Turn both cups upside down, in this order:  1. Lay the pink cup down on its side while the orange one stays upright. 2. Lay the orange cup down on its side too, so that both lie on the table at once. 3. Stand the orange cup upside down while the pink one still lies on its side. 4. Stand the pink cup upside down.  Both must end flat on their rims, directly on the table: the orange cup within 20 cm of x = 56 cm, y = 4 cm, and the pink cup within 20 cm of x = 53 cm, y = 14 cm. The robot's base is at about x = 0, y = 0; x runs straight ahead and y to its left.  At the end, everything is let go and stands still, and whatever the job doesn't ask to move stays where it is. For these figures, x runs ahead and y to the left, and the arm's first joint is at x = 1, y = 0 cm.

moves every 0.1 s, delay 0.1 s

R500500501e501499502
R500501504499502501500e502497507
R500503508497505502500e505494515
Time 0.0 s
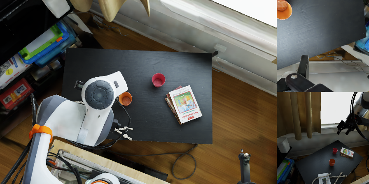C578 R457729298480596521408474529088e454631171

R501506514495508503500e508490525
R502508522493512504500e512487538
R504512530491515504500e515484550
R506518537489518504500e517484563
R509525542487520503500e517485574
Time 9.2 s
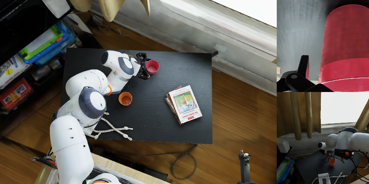C578 R515858359569572506492500600088e443727278

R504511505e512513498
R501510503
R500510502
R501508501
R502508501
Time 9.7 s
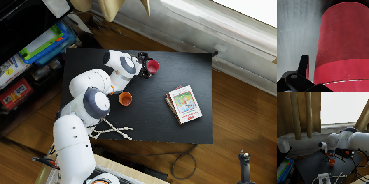C578 R517859360569572507491499600088e446728279

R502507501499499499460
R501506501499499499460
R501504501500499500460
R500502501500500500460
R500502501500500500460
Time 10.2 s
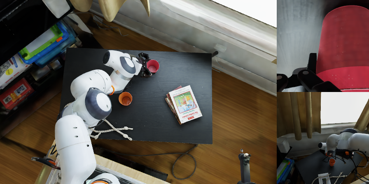C578 R517860360570571506491500600073e447730278

R500502500500500500460
R500502499500499500460
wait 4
R499491499500500501490
R498481499
R497475496500501505490
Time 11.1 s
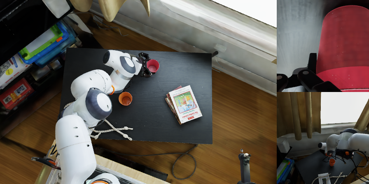C578 R517860360570571506491500600073e447730278

R497469494499502509490
R496468489498504516490
R493470485497506522490
R491476481497507528490
R490481479497508530490
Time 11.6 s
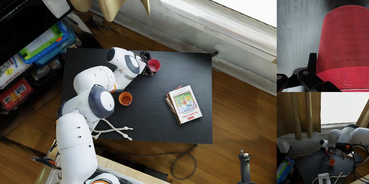C578 R518856360561579505494499600073e452721281

R488485479498508531490
R485488479499507532490
R483490479500507532490
R482491479501506531490
R482491480501506530490
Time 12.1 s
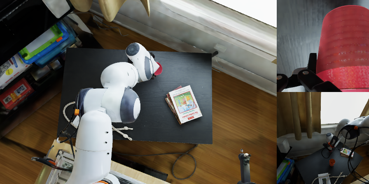C578 R518855354529596499505500600073e473708281

R481491480502506530490
R480492480502506530490
R479492478502505530490
R478493478502505530490
R477493479502505530490
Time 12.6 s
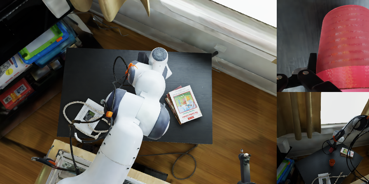C578 R517856349494600503515498599073e497705273

R477499480503504529490
R476505482504504528490
R475512484504504526490
R476516488505503524490
R477517492504502520490
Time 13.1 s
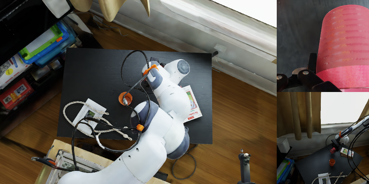C578 R515856342463592510524499597073e515709261

R478516496504502517490
R479510500502500512490
R479507502502499510490
R480506503501498508490
R480503503500498507490
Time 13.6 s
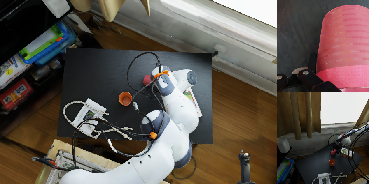C578 R514862339451586516528499596073e520719254

R481503502500498505490
R482503502500498505490
R482503501500497504490
R482504501500497504490e490502511
R482504501500497504490e489501512
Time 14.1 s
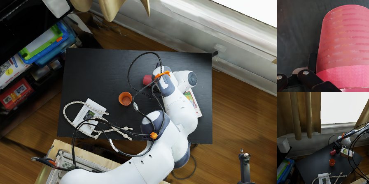C578 R514864340449584517529499596073e520722254

R483504500499497503490
R484503499498496502490
R484502499498496502490
R484501498498496502490
R484501498498496502490
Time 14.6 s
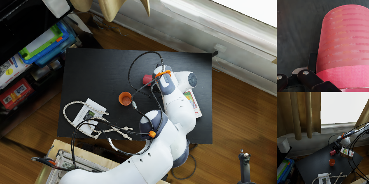C578 R513865340448583518530498595073e518723255

R484501497498496502490
R484501497498496501490
R487500498498497501490
R491500498
R496498498
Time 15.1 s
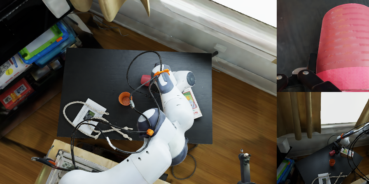C578 R510866340446583516527499596073e517723256

R501497497
R503497497
R502497497
R501497499
R499497500
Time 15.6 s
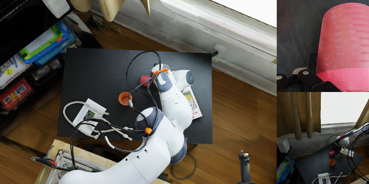C578 R509866340446583514526500596073e516723257

R499497500
R498498499
R498498499
R498499499
hold
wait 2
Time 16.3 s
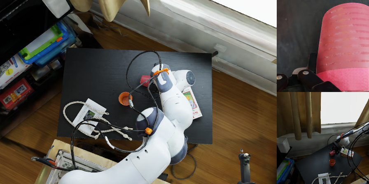C578 R509866339446583514526501596073e516723257

R499499502
R498500503
R498502504
R498503503500500500515
R499503502500500499515
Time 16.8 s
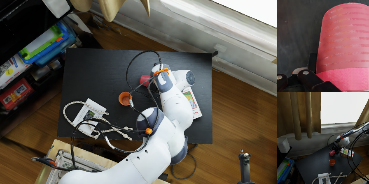C578 R509865340445583514526501596073e517722257

R500503502500500499515
R500504502500500499509
R500504501
R500504501
R500504501
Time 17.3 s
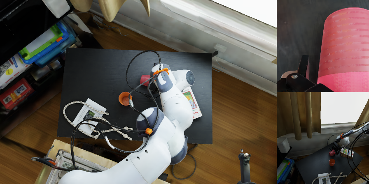C578 R509865340445582514526501596088e517722257

R500504501
R500504501
R501504501
R502504501
R507488498
R512473494
R510452484500501501500
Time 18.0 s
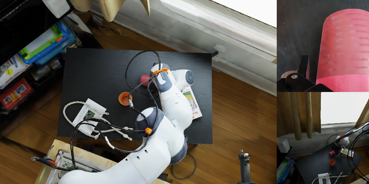C578 R509865341446583515526500596088e517721257

R506433474500501503500
R491426461500502505500
R487440464500502505500e520431477
R476444456500501505500
R468457455501501505500
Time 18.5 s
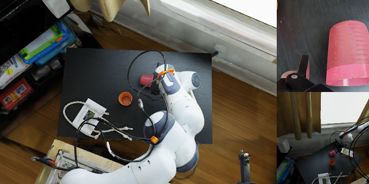C578 R511848335444581517529500596088e523706251

R462464454501501505500
R460469454502501505500
R471475464501501504500
R472483466502501504500
R472489468502501504500
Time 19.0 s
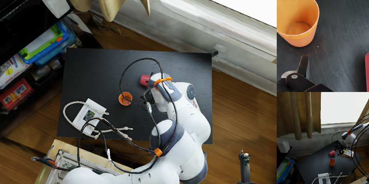C578 R499841321440578519531501595088e527694244

R471493470502501504500
R474495473502501504500
R480498480503501503500
R485501487503501502500
R488503492503501502500
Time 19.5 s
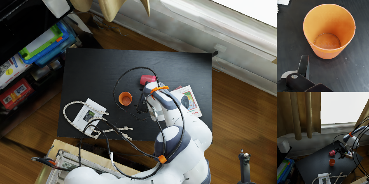C578 R491842311437575520532502595088e530693239

R490504495503501502500
R491504497503501502500
R493503498503501502500
R494503498503501502500
R495502498503501502500
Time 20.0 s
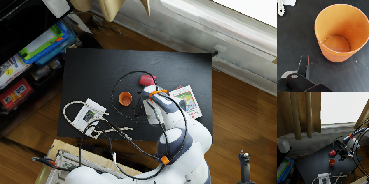C578 R488845308437574521533502594088e531696237

R495502498503501502500
R496500500
R497498501
R498497502
R499496503
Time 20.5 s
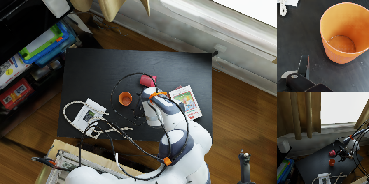C578 R487847306436574522533501594088e532698236

R500495503
R500495503
R499495503
R499496502
R498497501
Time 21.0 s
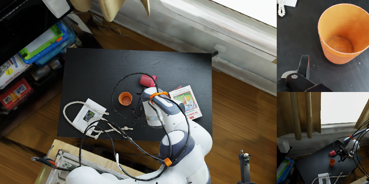C578 R487846307436573523534500594088e532698236

hold
hold
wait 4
R499511502
R497522503
R491533506
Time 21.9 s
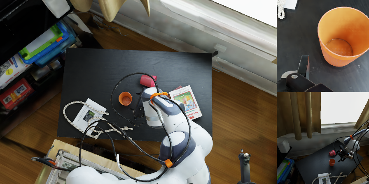C578 R486846307435572524534500594088e533699235

R487541509
R482541511
R479539513
R479531513
R481524512
